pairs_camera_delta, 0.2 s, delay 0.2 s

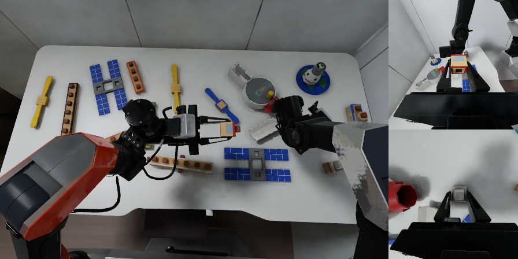R 319 16 708, 40 0 92, 59 77 -25, 31. L 71 1 495, 100 -3 2, 3 99 -10, 31. Camera 690, 0 -32 -95

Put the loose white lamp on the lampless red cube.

R: position x=+2 y=+1 z=+1 rotation rx=-0.4 ry=+0.1 rz=+0.2 grip=-31 | L: position x=+0 y=+0 z=+0 rotation rx=+0.0 ry=+0.0 rz=+0.0 grip=-31
